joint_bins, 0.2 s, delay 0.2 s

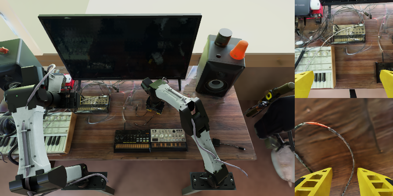R joints 36 138 116 -67 0 58, 379 -38 12, 0 0 -100, -38 -93 0, 36. L joints 13 76 98 -84 7 12, 272 355 308, 49 0 -87, -1 -100 0, 94. Camera -109 4 936, 53 0 -85, 0 -100 0

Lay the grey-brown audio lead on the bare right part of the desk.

128 126 124 131 128 129 94 128 128 128 128 128 128 255
